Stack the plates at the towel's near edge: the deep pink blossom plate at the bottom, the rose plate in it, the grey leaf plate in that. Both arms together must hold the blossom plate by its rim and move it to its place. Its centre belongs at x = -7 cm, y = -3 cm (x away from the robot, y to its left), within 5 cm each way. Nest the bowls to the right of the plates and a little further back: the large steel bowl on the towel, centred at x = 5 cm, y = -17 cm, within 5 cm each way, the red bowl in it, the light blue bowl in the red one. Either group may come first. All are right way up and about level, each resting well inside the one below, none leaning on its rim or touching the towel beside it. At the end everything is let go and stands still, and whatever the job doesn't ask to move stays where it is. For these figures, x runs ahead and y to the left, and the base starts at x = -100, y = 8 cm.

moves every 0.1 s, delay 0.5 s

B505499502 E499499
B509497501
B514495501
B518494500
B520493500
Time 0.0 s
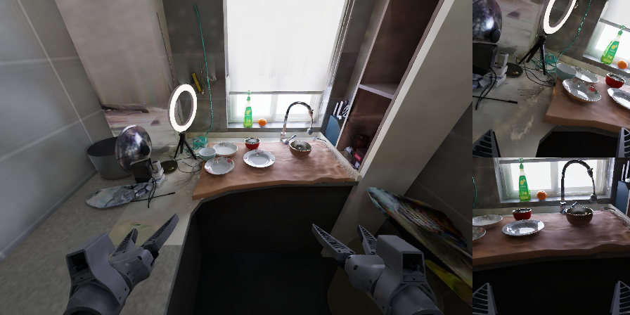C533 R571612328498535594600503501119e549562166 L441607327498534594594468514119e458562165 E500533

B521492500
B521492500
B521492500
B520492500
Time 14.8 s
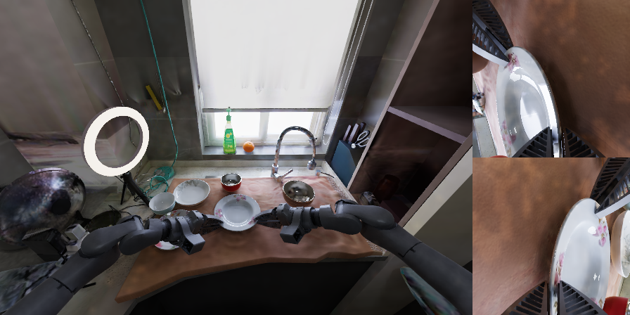C532 R523650371430559539448419529008e607591259 L486651365563556554457583464010e399579247 E500533

hold
hold
hold
hold
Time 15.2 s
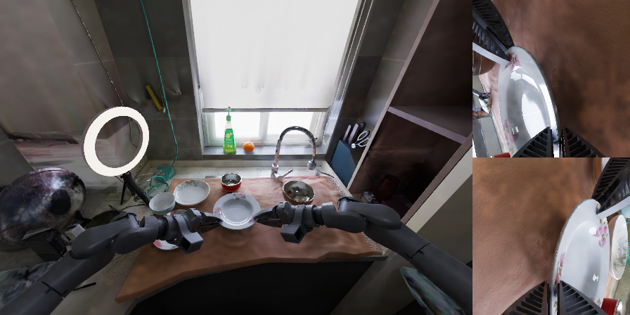C532 R522645369430559539448420529008e609590257 L486645362562556554457583464009e398578244 E500533

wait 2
R498496490 L498496491
R496493480 L495493481
R493498467 L493498467
R492504460 L492504460
R495515468 L495516467
R497523479 L498524479
R499520491 L499520491
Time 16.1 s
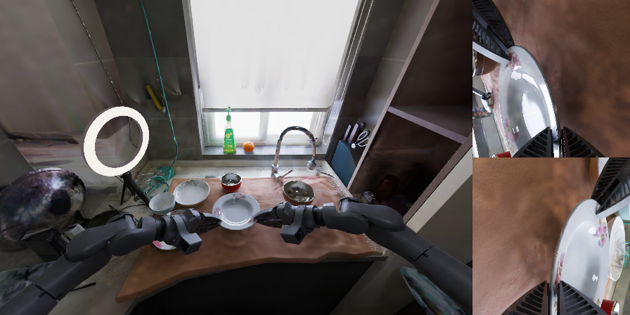C533 R519648365430559541449419530008e606594251 L483648359563556554457583465009e393581241 E500533

R500517496 L499517496
R500509499 L500509498
R501504500 L500504499
R500501500501499499515 L500501500500501500514
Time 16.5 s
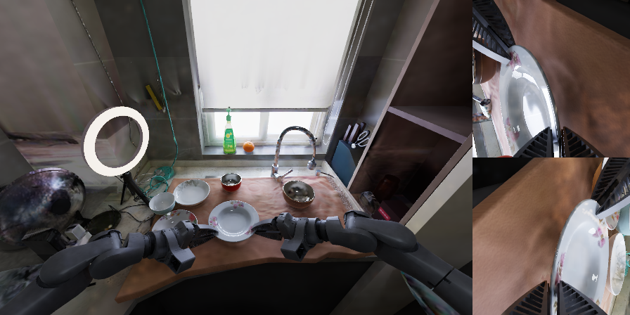C533 R517649353430559540449419530008e608594242 L480650348563556554457583465009e391577231 E500533

R500501501501499499515 L501501500500501500514
R500501501500499499513 L501501500500501501513
L502500499
L502500498
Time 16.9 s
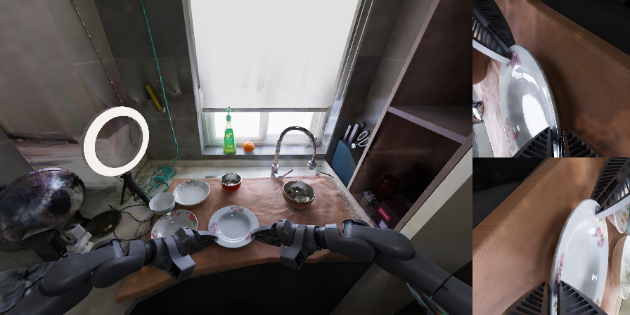C533 R516654351430559540449419531008e607594240 L480654346563556554457583464009e392578231 E500533

L501500498
hold
hold
hold
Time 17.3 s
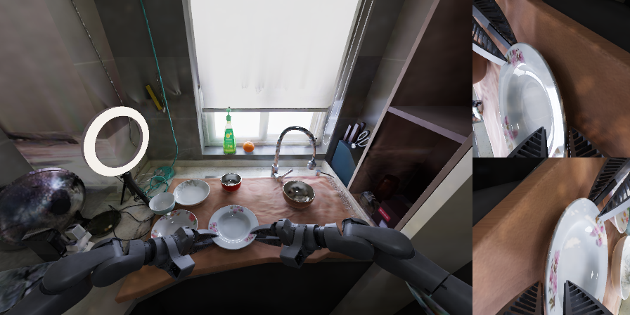C533 R516654352430559540449419530021e607594240 L479655347563556554457583464021e391578231 E500533

R504496497 L494494495
R508492495 L488487489
R514486491 L475477483499492499500
R518483489 L465471479499484499500
R517484489500500500505 L458481475497479499500
R514486491500500500505 L456491474497477498500
R512490493499500501506 L447501476498474499506
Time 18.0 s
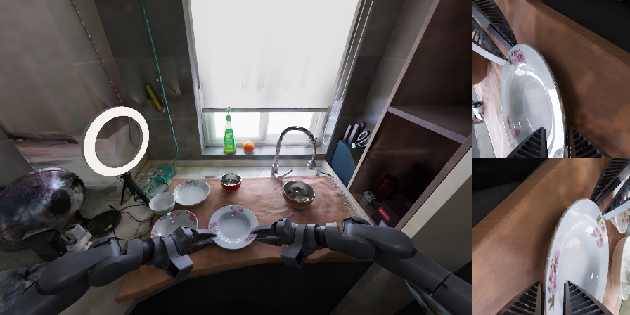C533 R517653352430560540448420530021e608594240 L478652346563556554456583465021e391576228 E500533

R512494494 L439508476498471499506
R517497494 L444511479498474499500
R521498494 L450512482499477499500
R517501494 L464509487499483499500
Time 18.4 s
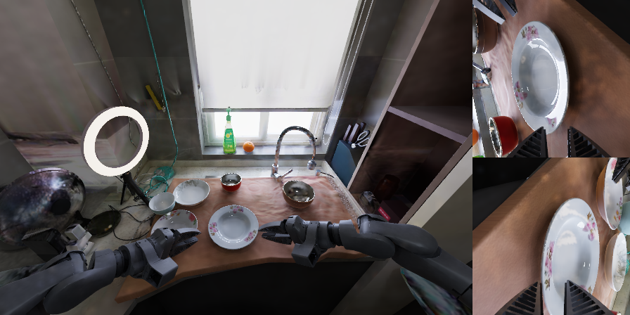C533 R524646349431559541448420529023e613589237 L463642340550556566464583457021e392569209 E500533

R512502494 L475508490499488499500
R506501497 L486504496500494500500
R502501498 L493501499
L497501500
